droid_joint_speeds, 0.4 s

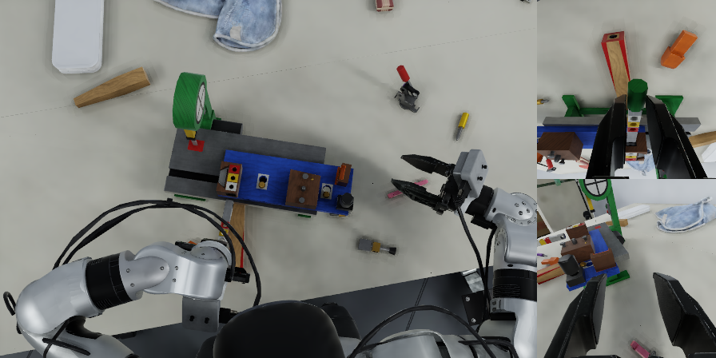R joints 0 -54 -19 13 53 7 73, 259 -244 111, 61 78 -12, 76 -62 -19, 39. L joints -87 59 -64 -39 14 -27 -89, 195 59 97, 24 -9 -97, 38 92 1, 15. Camera 81 8 926, 25 -5 -97, -21 -98 0

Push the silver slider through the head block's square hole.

[0.00, 0.00, 0.00, 0.00, 0.00, 0.00, 0.00, 0.52, -0.24, 0.03, -0.23, 0.07, 0.01, 0.05, 0.20, 1.00]
